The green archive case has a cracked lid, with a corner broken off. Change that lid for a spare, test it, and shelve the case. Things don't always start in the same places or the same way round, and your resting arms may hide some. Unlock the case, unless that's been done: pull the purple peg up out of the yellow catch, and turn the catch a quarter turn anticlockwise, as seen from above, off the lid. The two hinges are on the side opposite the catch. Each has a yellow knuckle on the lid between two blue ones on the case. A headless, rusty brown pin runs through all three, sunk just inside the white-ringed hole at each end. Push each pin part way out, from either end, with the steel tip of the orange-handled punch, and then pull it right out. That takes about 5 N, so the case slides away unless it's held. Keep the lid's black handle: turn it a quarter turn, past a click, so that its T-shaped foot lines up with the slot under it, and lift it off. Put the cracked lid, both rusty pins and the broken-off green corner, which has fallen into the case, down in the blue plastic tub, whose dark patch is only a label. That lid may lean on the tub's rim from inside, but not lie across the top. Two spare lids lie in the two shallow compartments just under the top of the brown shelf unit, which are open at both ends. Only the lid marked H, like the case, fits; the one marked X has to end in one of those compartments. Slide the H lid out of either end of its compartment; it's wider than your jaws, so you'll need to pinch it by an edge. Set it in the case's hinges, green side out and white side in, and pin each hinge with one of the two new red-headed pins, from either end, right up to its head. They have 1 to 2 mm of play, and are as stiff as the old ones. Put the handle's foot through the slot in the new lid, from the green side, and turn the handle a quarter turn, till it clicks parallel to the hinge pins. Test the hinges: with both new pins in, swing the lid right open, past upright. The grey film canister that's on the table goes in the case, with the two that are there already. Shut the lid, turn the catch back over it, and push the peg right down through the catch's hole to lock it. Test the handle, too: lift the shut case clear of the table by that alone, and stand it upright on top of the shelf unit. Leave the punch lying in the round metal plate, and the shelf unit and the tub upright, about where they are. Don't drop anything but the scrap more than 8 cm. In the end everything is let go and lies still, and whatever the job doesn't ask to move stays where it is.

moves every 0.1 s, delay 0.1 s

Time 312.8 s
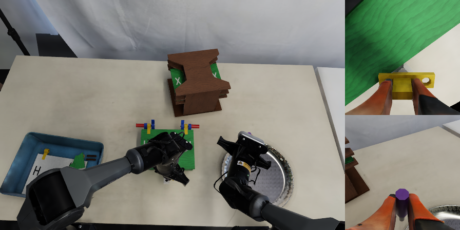C563 R565679324539540583589508455012 L499700299500600500575500434018

L500499500501525500490
L500499500500526500490
L500499500500526500490
L500499500501526500490
L501499500501525499490
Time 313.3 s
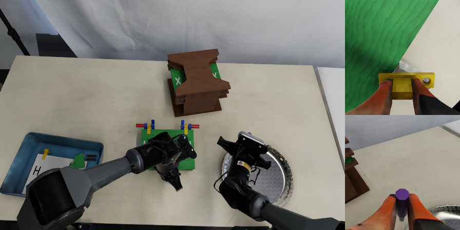C563 R565679324539540583589508455012 L499700299500600500547500412018

L501499500501525499490
L501499500500525500490
L500499499500525500490
L501499499500525500490
L501499499500523499490
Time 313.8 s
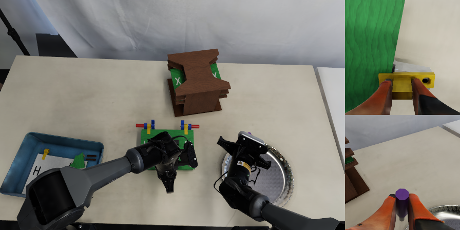C563 R565679324539540583589508455012 L499700300500600500515500401018

L501499499500521499490
L501499499500513499490
L501499499500507499490
L502500499500504499490
L502500498500504499490
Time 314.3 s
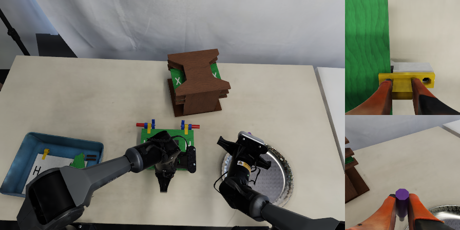C563 R565679324539540583589508455012 L498700300500600500497500400018

L502499498500504499527
L502499498500504499527
L501500498500502499521
hold
hold
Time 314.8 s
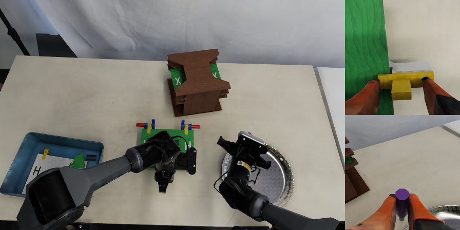C563 R565679324539540583589508455012 L498700300500600500492500400043

hold
hold
hold
hold
hold
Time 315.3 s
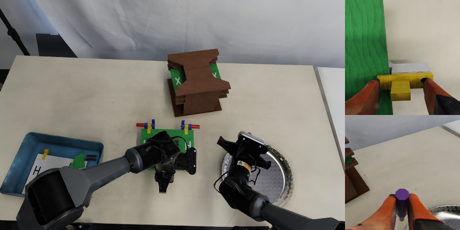C563 R565679324539540583589508455012 L499700300500600500493500400043

hold
hold
L500493500501501499500
L501485500502501498500
L499477501503500496500
L498473502504499495500
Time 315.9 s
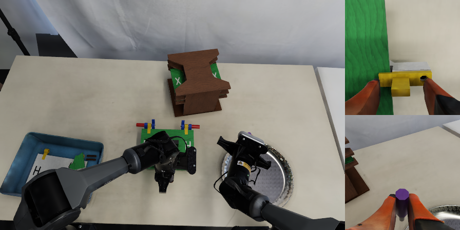C563 R565679324539540583589508455012 L499697300503600501493502400043

L486479512503495497500
L473488520501490499500
L471497519499490501500
L467503519498489503500
L464506519497488503500
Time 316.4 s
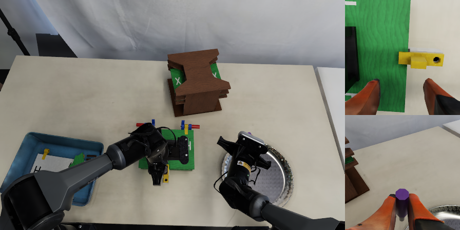C563 R565679324539540583589508455012 L494691305508600505502505400043

L460507522496486504500
L467506518497489503500
L466506515497489503500
L462508514496488503500
L457508515496486503500
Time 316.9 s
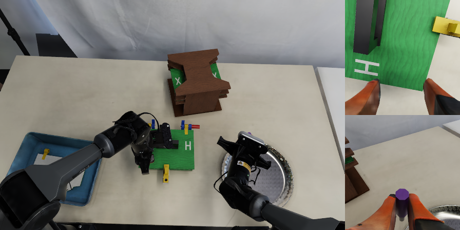C563 R565679324539540583589508455012 L481693313504600503518502402043

L465506512497489502500
R492492501503497502490 L465506510497489502500
R485484501505495505490 L462506509496488502500
R479477501507493507490 L456507509496486502500
R482480502506494505490 L465506507497489502500
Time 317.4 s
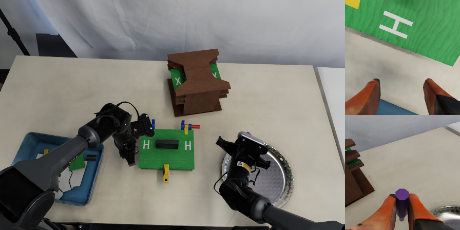C563 R563677324535538585590512457012 L466696318501600499536499407043

R479477502507493507490 L465506504497489502500
R476473501508491508490 L461506502496487502500
R472468500509490509490 L455507502496485502500
R477475501507492507490 L465506502496489501500
R473482498505490505490 L466506499496489501500
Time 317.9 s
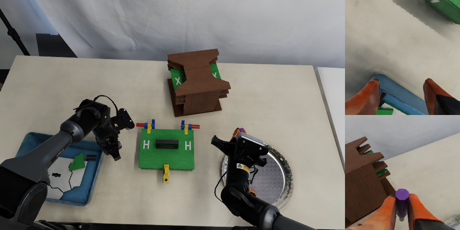C563 R555668324524533592592524468012 L451698321499600495553496415043

R467486496504488503490 L463507497496487501500
R461486494504485503490 L457508495495485501500
R471488497503489502490 L468505496497489501500
R468492494502488501490 L469505493497489500500
R462496491501486500490 L465506491496487500500
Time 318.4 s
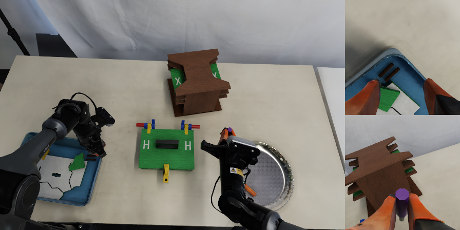C563 R544664322508529595595528483012 L437701320500599490568493427043

R456497488501483499490 L460507489496485500500
R454498485501482499490 L462507488496486500500
R453500483500482498490 L467507487496487500500
R454501482500482498490 L470506488496488500500
R455502480500482497490 L480504492498492500500
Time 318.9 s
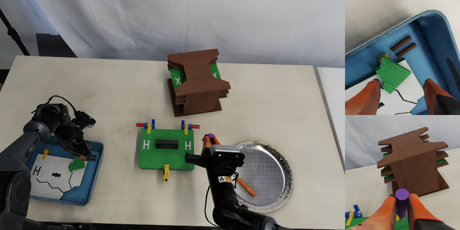C563 R529664317489529595596526503012 L424703316502599485581490442043

R456503477500482497490 L489502496499497500500
R457503476501483497490 L495501498
R460510476500484494490 L497500499
R462516476500484492490 L497500499
R466519478499486492490 L498500499
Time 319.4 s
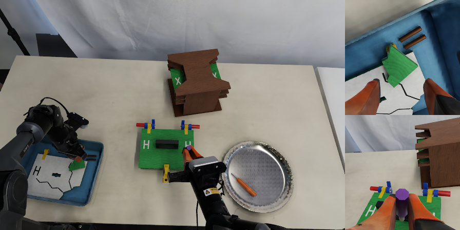C563 R512668307468531589594520526012 L420704315503599485584489446043

R470525479499487490490 L498500499
R475528480499489489490 L498501499
R479528482499490488490
R484522486499492491490
R488520488499493493490
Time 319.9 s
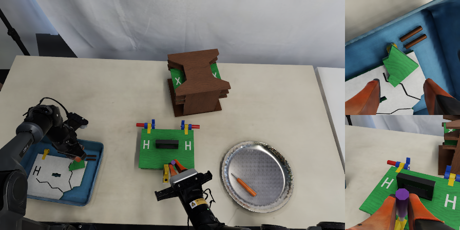C563 R504677300461538584592508539012 L420704315503599485583489446043

R490518490500494494490
R491517491500495494490
R493515493500496495490
R494513494499497496490
R495511495499497497490
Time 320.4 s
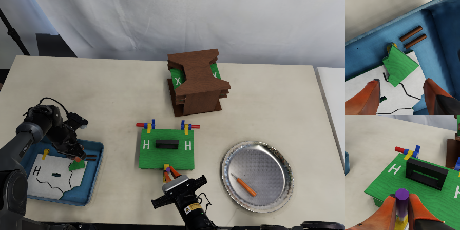C563 R500683297459541581590502544012 L420704315503599485583489446043

R496511496500498497490
R497512497
R498512498
R499508499
R499504500
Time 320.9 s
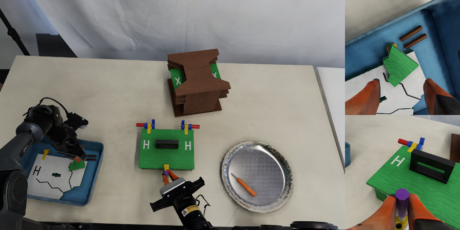C563 R499687296459543580589500546012 L420704315503599485583489446043

hold
hold
hold
R500501500
R499501498500500500490
R499501497
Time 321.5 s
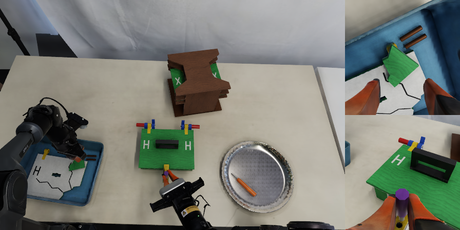C563 R499688295459543580589500546012 L420704315503599485583489446043

R499501497
hold
hold
hold
hold
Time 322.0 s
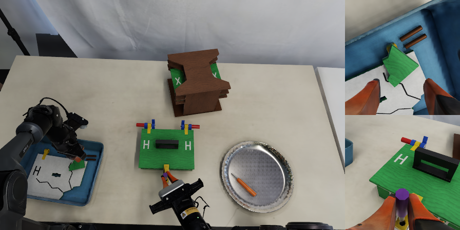C563 R499688294458543580588499547012 L420704315503599485583489446043

hold
hold
hold
hold
hold
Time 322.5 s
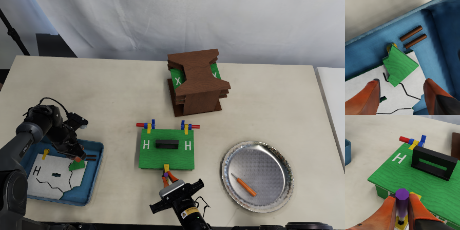C563 R499688295459543580589500546012 L420704315503599485583489446043

hold
R499499500500499501490
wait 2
R499501499
R499503499
R500505500
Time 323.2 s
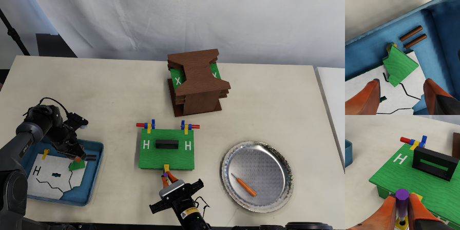C563 R499688295458543580589501546012 L420704315503599485583489446043

R501507500
R502508500
R502508500
R503509500
R503511500
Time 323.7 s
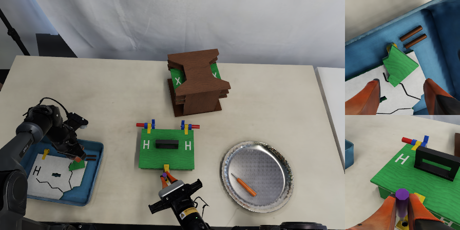C563 R498689295457541580589502546012 L420704315503599485583489446043

R504514499
R504517499499500497490
R504520498498499497490
R505523498497499496490
R506523496496499495490
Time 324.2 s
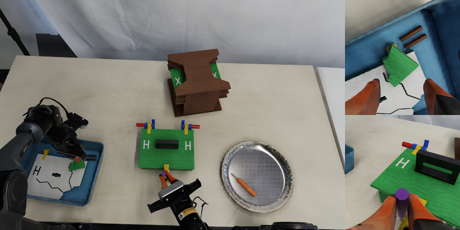C563 R497690295456538582589502546012 L420704315503599485583489446043

R507519497497500496490
R508520498497500495490
R508517499497500496490
R508512500498500496490
R508507500498501497490
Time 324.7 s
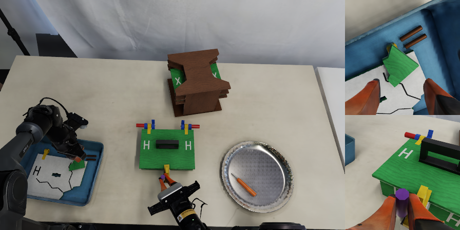C563 R497694294455540580588502548012 L420704315503599485583489446043

R508503501498501497490
R507504501498501497490
R507504501498501497490
R507504501499502498490
R507503502
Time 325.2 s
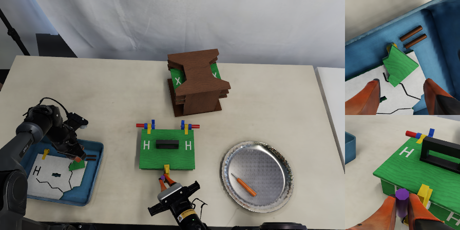C563 R496694294455541579587501549012 L420704315503599485583489446043

R507503502
R507503502
R506503501
R505503501
R504502501
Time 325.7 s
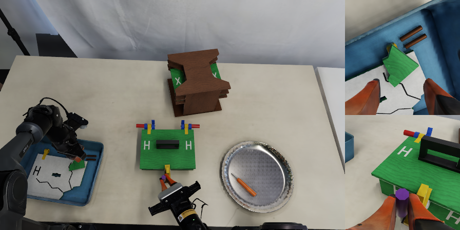C563 R497695294456542580588501547012 L420704315503599485583489446043

R503502501
R502501500
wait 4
R499498501
R498495501500500498490
R498491501
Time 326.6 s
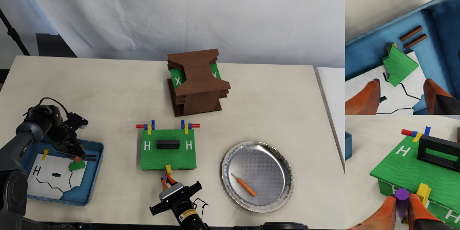C563 R498695294457542580588500547012 L420704315503599485583489446043

R496487501
R494483500
R493480500
R493479500501499503490
R493479500501499503490
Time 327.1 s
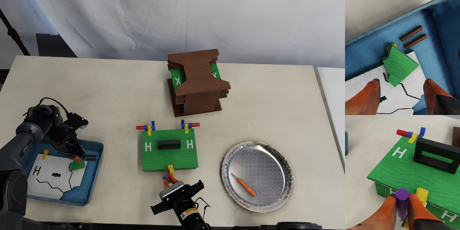C563 R500692294460545580589498546012 L420704315503599485583489446043

R495483501501499503490
R497486500501499503490
R497489499501499504490
R499492499501499503490
R498495499501499503490
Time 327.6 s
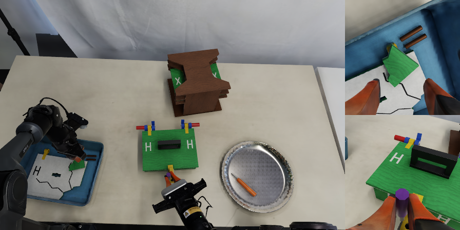C563 R501689295460545580589498546012 L420704315503599485583489446043

R497496499501499503490
R497496499501499503490
R497497499502498502490
R496497499
R495497499
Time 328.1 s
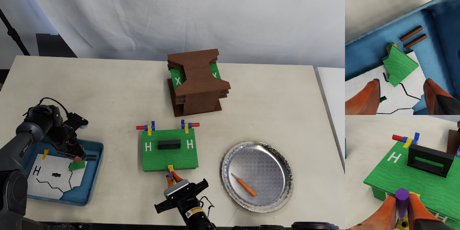C563 R503689295460544580589499546012 L420704315503599485583489446043

R495497499
R495497499
R495497499
R495497499
R495497499
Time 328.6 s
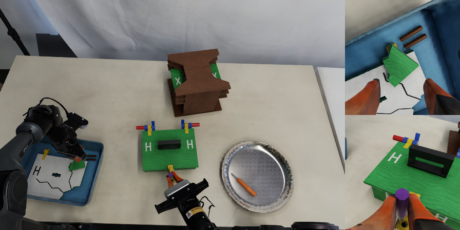C563 R503689295459544580589499546012 L420704315503599485583489446043

R496497499
R497497499
R497497500
R498498500
R498498500
R498498500
hold
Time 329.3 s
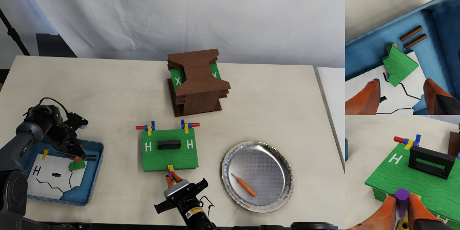C563 R502689295458543580588499547012 L420704315503599485583489446043

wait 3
R501500500
R502500500
R503500499
R504500499
R504501499
R506501500
R507501500
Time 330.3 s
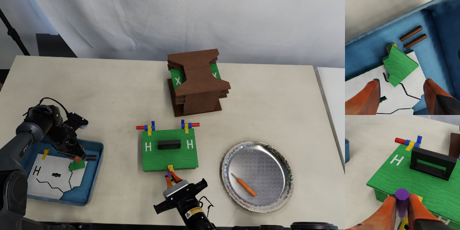C563 R502688295458543580588499547012 L420704315503599485583489446043

R507501499
R507501499
R506501499
R506500500
R505500500
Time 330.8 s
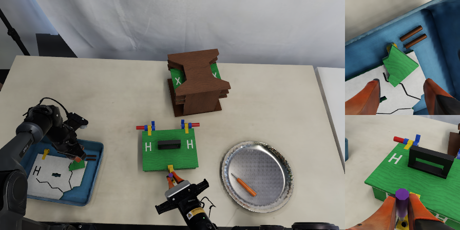C563 R503689294458543580588499547012 L420704315503599485583489446043

R504500500
R504501500
R504501500
R503500500
hold
hold
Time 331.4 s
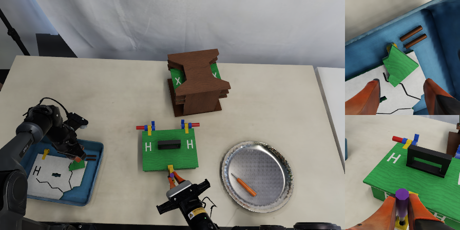C563 R504689294458543580588499547012 L420704315503599485583489446043

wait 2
R501501500
hold
R501502500
R501501500500500501490
R501502500
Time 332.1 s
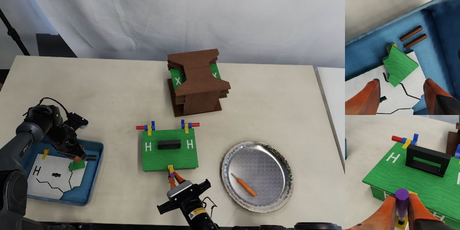C563 R504689294458543580588499547012 L420704315503599485583489446043

hold
R500502500
R500502500
R500503500
R500504500
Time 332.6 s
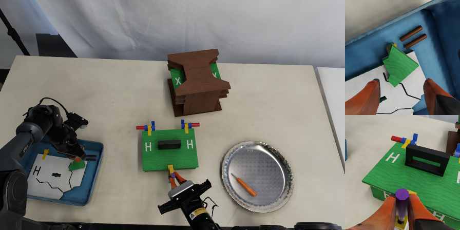C563 R504689294458543580589501546012 L420704315503599485583489446043

R499504500
R499504500
R499504500
R499505500
R499505500
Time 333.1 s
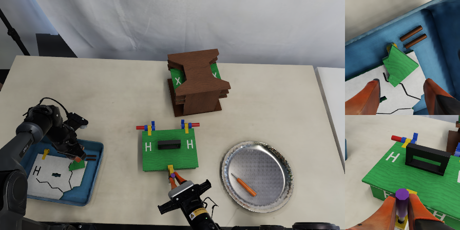C563 R504690294458542580589501546012 L420704315503599485583489446043

R500504500
R500503500
R500503500
R500503500
R500503500
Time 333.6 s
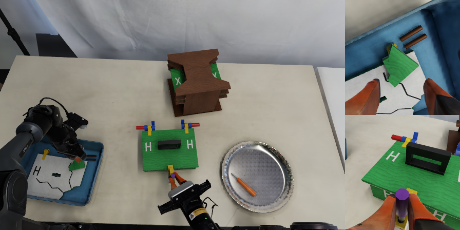C563 R504690294458542580589501547012 L420704315503599485583489446043

R500502500
hold
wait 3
R500501500
R500502500
R499503500
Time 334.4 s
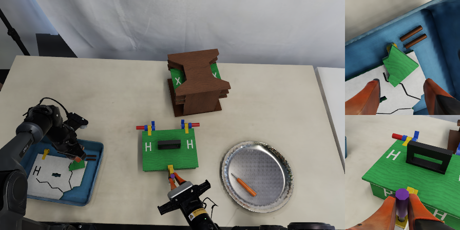C563 R504691294458543580588500547012 L420704315503599485583489446043

R499502501
R499503501
R500503500
R500504500
R500505500
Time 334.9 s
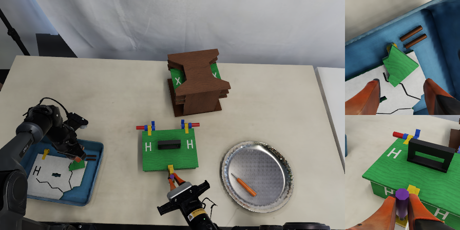C563 R504692294457543580588500547012 L420704315503599485583489446043

R500505500
R500505501
R500505501
R500505500
R500504501
